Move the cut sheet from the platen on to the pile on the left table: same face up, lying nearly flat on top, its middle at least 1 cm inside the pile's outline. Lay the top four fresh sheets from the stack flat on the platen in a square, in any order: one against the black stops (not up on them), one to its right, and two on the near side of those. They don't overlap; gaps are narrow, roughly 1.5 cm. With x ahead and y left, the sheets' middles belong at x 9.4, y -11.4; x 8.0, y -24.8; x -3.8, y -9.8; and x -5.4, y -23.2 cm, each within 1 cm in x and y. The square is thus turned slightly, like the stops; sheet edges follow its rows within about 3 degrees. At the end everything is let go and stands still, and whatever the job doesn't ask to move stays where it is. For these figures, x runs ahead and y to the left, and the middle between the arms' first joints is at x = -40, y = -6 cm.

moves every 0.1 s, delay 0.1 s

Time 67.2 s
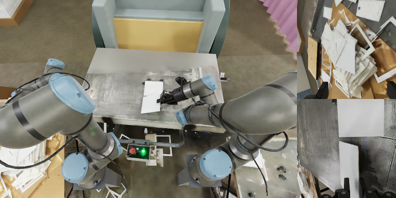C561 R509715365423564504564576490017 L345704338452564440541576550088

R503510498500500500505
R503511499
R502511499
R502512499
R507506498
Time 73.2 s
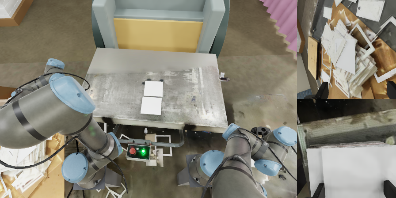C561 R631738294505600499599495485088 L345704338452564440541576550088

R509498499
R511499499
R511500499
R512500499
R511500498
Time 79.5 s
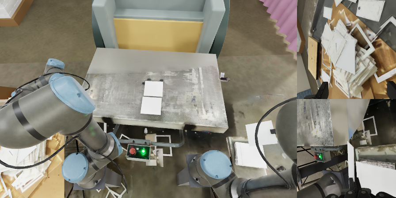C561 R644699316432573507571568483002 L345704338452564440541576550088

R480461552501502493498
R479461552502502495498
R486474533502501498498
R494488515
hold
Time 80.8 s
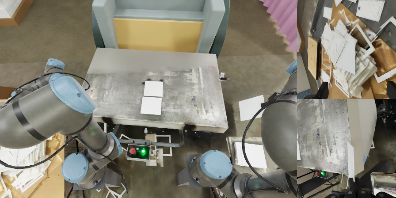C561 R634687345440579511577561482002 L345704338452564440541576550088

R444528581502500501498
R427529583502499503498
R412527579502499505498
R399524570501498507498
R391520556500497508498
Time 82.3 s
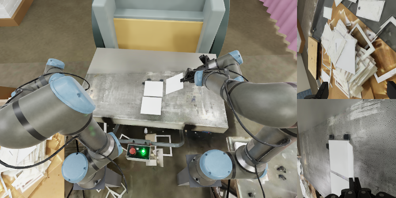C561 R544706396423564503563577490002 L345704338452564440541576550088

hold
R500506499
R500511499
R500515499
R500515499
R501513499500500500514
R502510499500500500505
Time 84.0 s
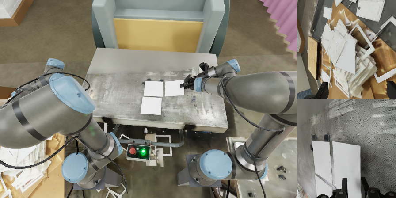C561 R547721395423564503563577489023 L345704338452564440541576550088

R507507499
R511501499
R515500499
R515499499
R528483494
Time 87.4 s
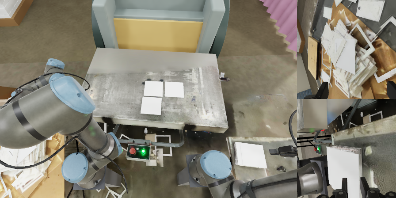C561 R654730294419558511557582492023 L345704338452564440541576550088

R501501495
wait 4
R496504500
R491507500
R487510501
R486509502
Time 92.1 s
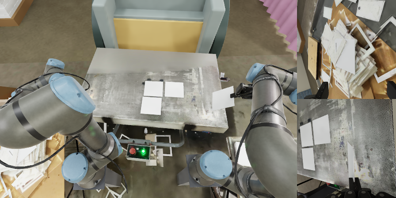C561 R599689359438577513576563485002 L345704338452564440541576550088

R416528526500497506498
R414525515500497508498
R415521504498496509498
R421517493498496509498
R430513486497495508498
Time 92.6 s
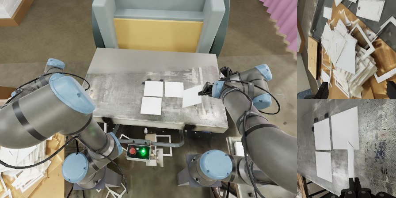C561 R561701368429570510569571488002 L345704338452564440541576550088

R442509482498496507498
R457506484498496505498
R474503488498498503498
R489501495
R497500498
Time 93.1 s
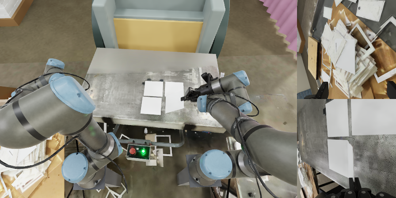C561 R540704363423564504564576489002 L345704338452564440541576550088

hold
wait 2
R500505500
R500510499
R500515499
R500515499
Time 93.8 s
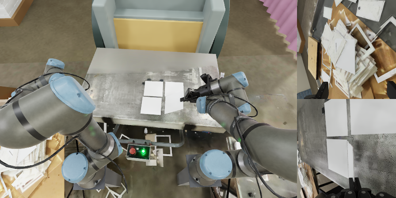C561 R540706362423564504563577489002 L345704338452564440541576550088

R501513499500500500514
R502511499500500500505
R504510499500500500510
R506511499
R507513499500500500509
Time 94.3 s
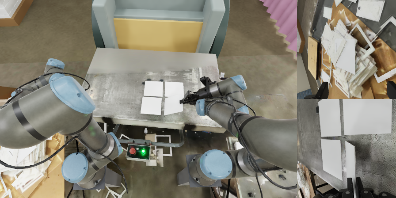C561 R541712362423564504563577489010 L345704338452564440541576550088

R507514499500500500505
R505515499500500500510
R505516498500500500506
R503511499500500500505
R503511499
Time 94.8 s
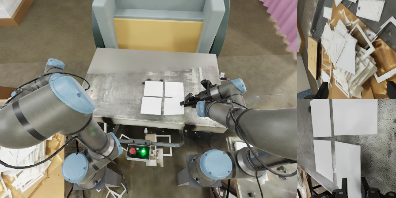C561 R543718361423564504564576489023 L345704338452564440541576550088

R502512499
R503512499
R507506499
R512501499
R515500499
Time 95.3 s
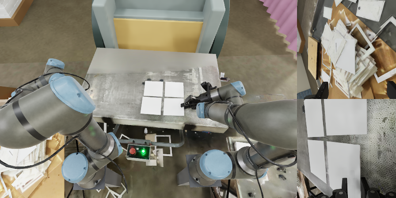C561 R545722361423564503564576489023 L345704338452564440541576550088

R516499500
R528484495
R541468490
R550455486501500500540
R550455486501500500540
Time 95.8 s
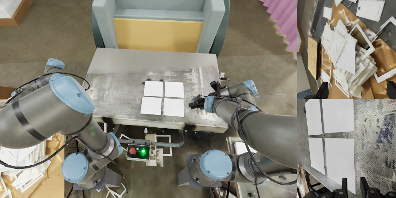C561 R557715358423564503563577489024 L345704338452564440541576550088

R549455486500500500540
R550455486500500500540
R550455486500500500537
R550456485501500500525
R532472491501500500513
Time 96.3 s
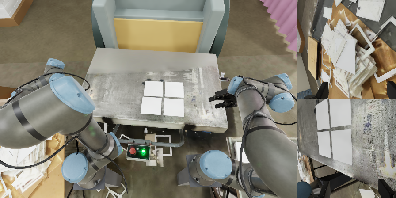C561 R579695351423564503563577489081 L345704338452564440541576550088

R514488496
hold
hold
hold
hold
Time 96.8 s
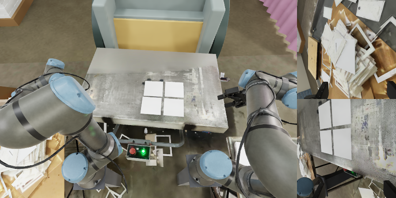C561 R585690349423564504563577490087 L345704338452564440541576550088

hold
hold
hold
hold
hold
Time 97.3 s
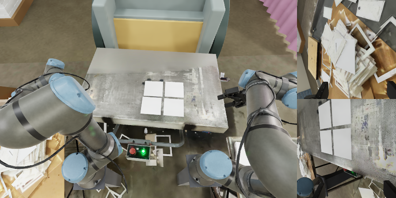C561 R585690349423564504563577490087 L345704338452564440541576550088

hold
hold
hold
hold
hold
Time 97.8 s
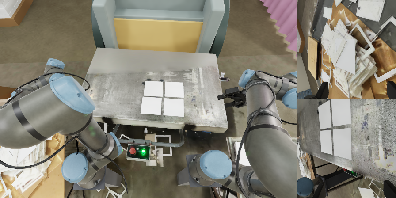C561 R585690349423564504563577490087 L345704338452564440541576550088

done
